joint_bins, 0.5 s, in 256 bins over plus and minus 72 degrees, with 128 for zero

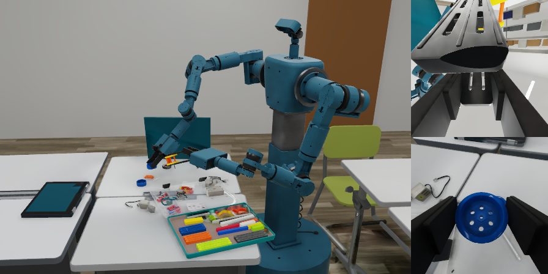R joints -7 98 129 56 -140 32 118, 687 -87 114, 72 15 -67, 10 -99 -11, 48. L joints -102 -98 93 -108 -68 61 -115, 578 148 257, 51 -86 6, 85 52 13, 24. Camera 1036 1614 876, -32 -88 -34, -94 34 0

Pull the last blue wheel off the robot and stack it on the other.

121 130 119 123 119 128 133 20 128 128 128 128 128 128 128 0
